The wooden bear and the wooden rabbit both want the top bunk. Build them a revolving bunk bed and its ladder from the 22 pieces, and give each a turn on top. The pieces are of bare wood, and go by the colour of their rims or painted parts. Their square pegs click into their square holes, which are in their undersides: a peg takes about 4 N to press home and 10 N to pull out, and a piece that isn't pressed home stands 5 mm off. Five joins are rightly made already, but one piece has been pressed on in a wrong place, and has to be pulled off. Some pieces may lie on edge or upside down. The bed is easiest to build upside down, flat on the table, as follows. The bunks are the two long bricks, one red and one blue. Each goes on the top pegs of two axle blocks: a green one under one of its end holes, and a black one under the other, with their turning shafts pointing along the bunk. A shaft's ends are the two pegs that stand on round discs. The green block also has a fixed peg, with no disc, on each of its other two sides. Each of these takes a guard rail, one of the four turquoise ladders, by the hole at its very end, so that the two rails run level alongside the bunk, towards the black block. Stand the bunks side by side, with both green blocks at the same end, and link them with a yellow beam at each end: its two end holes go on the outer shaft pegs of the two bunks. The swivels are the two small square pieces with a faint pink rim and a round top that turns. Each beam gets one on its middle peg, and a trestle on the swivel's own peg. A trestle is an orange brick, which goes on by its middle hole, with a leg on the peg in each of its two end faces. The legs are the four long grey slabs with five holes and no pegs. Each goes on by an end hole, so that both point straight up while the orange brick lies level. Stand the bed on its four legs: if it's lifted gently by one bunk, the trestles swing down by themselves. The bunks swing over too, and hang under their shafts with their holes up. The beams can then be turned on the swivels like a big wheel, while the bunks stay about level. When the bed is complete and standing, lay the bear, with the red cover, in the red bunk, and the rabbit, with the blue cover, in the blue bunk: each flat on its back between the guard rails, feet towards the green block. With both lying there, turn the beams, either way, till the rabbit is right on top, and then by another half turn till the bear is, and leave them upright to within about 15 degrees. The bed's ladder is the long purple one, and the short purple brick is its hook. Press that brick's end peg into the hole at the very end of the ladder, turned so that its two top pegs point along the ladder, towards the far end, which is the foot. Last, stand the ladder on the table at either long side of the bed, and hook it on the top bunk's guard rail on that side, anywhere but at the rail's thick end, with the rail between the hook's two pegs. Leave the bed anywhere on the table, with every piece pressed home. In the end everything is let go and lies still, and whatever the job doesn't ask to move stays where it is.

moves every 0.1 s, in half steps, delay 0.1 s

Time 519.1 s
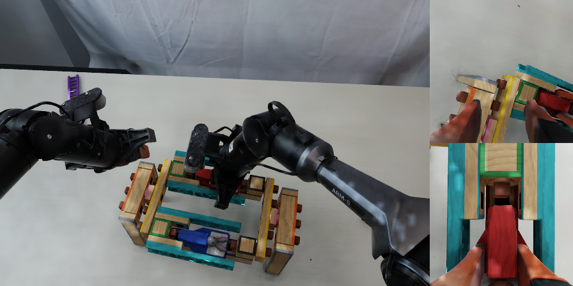C556 R501653331466593516523491597022 L466634332534585540591459509035

R498510502
R498510502
R500508502
R500504502
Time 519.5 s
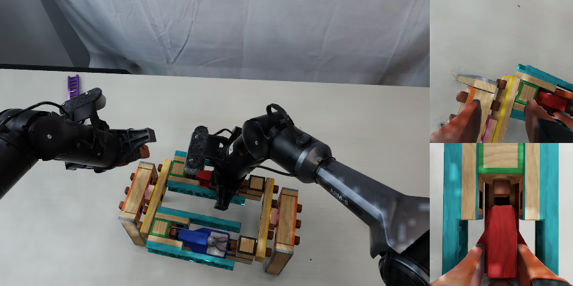C556 R501655331466593516523491597022 L466634332534585540591459509035

hold
hold
hold
R500500500500500502514
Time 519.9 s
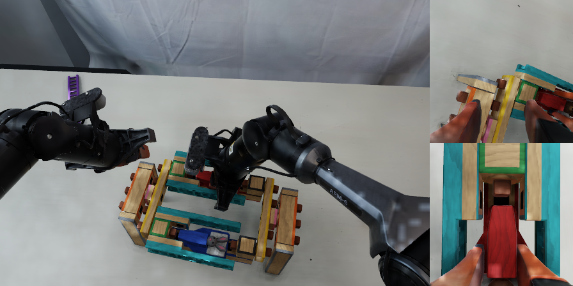C556 R501656331466593516523491597022 L466634332534585540591459509035

R500500500500500500506
R500482500 L484498503502498502500
R500462500 L468498503504498504500
R487438487500500502500 L452498504506496508500
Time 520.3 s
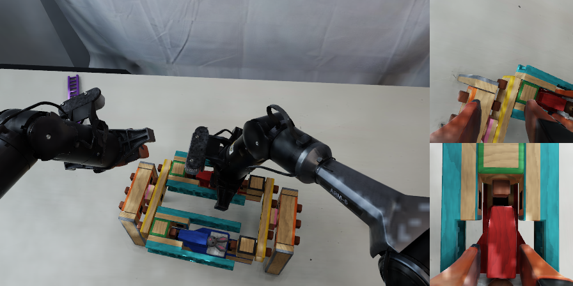C556 R501655332466592516523491597028 L465634332534585540591459509035

R479420473498500504500 L444498505508496510500
R453430434498498508540 L446498503508496510500
R427446401497496514540 L450498500508496510500
R425468387495496516540 L456498500506496508500
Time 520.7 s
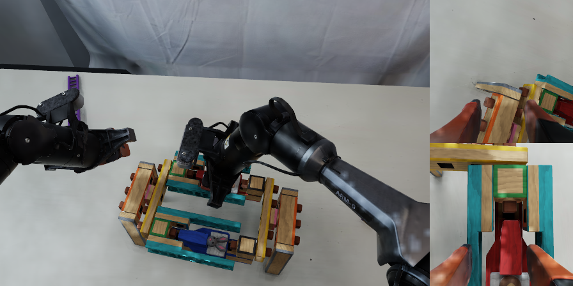C556 R495645325462591515523493597061 L455633332528585546592463512035

R433484393495498516532 L462498500506498508500
R446490412495500516519 L470498499504500508500
R457490428497502514507 L474498499504500506500
R467490443497502512500 L484500501
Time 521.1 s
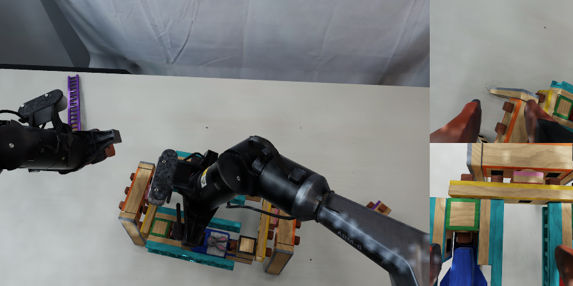C556 R485645309455589511521498598093 L449633332524584548593466513035

R474490453498502510500 L494500500
R479496471498502508500 L498500500
R483502485
R488500493
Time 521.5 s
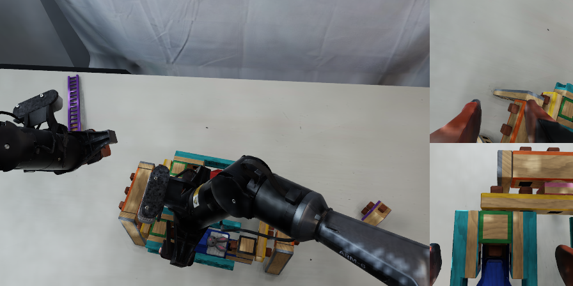C556 R481645303452587511522500598093 L448633332523584549593466513035

R494498494
R496498494
R498498494
R498498494
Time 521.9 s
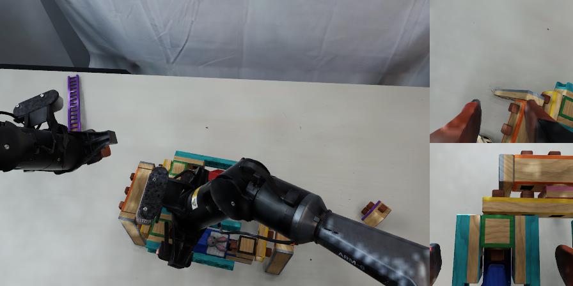C556 R481645304451587511522500597093 L448633332523584549593467513035

R498498494
R498498496
R498498496
R498496498
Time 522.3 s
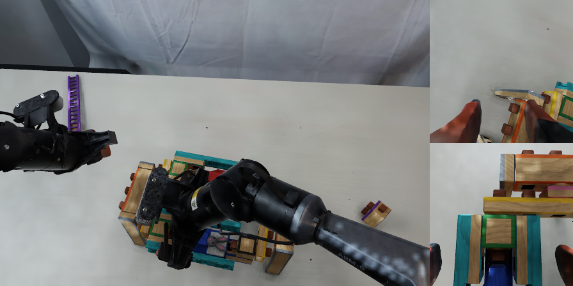C556 R481646303451587511523501597093 L448633332523584549593467512035

hold
hold
hold
R490512500502498500500
R484522501
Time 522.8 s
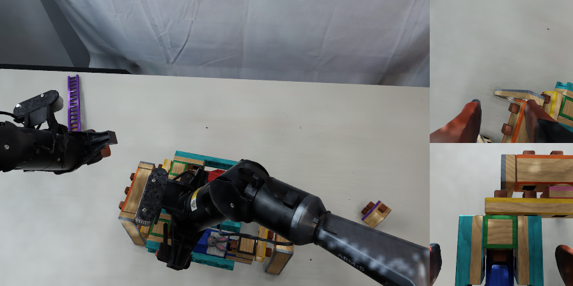C556 R481645303451586511523501597093 L448633332523584549593467512035

R482528501
R484534503
R488534503
R490530502
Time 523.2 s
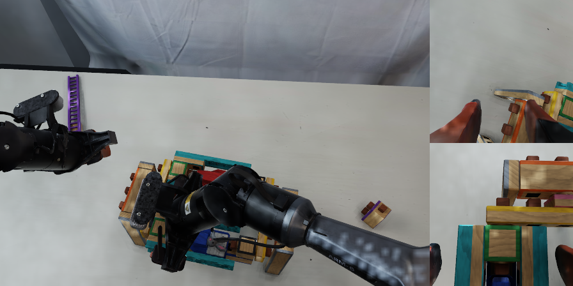C556 R478649303450586512522500597093 L448633332523584549593467512035

R490528502
R490526502
R494522502
R496520502
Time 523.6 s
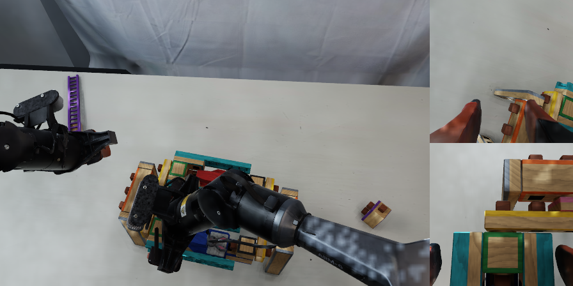C556 R476651304450586512523500597093 L448633332523584549593467512035

R494520502
R496518500
R498516500
R500512500502498498460
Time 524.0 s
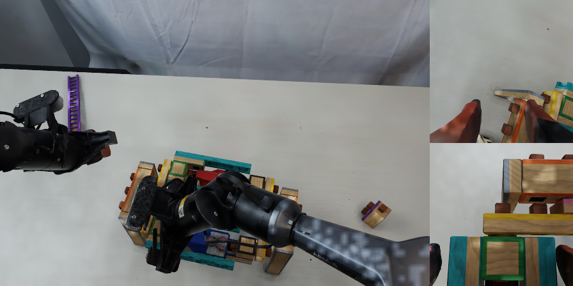C556 R476652304450586512523500597093 L448633332523584549593467512035

R500512500502498498460
R500512500500498498460
R502510500500498496460
R502510500500498496460
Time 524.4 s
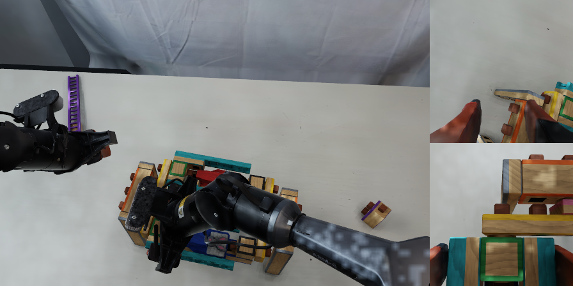C556 R475653304450586512523500597079 L448633332523584549593467512035

R502508500
R500504500
R502504500
R502502498
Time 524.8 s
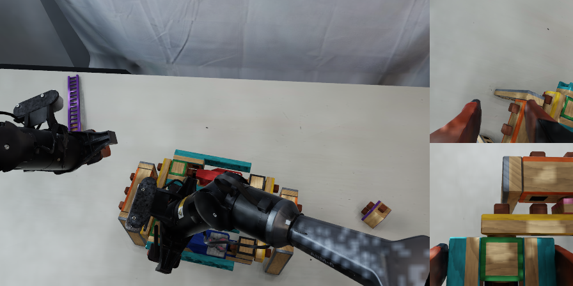C556 R475654304451586512523500597079 L448633332523584549593467512035

hold
hold
R500492498
R500482498
R500474500
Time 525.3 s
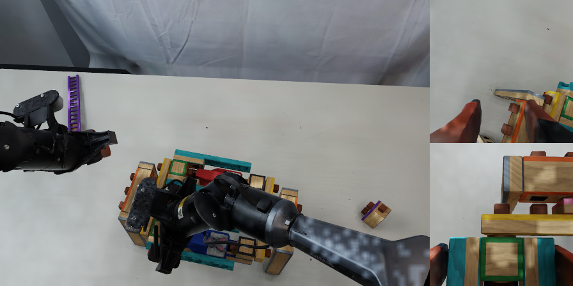C556 R475653304451586512522499597079 L448633332523584549593467512035

R500468502
R502464504
R502458506
R503454512
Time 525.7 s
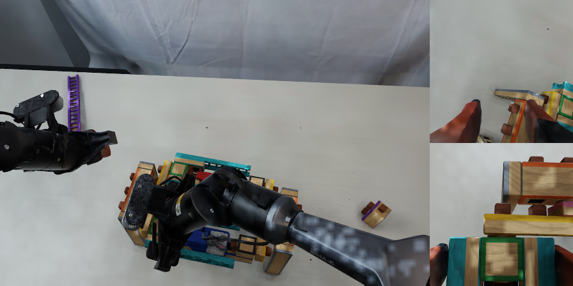C556 R475651304452587511522500598079 L448633332523584549593467512035

R505450514
R505448518
R505448524
R507450530504502506490
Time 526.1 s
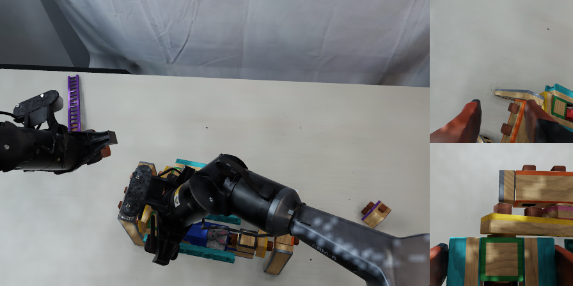C556 R476645306453588510522501598079 L448633332523584549593467512035

R510454534504500506490
R510460536504500504490
R510462540
R510470540
